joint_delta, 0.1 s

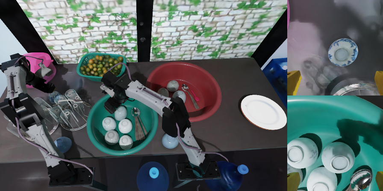R joints 50 129 124 -65 0 0, 332 86 139, 22 27 -94, 76 -65 -1, 90. L joints 26 133 134 -75 9 52, 468 514 141, 30 -1 -95, -44 -89 -13, 88. Camera -125 -46 865, 57 -1 -82, -4 -100 -1

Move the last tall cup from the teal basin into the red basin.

R500492346628503498501 L501506506496500502501
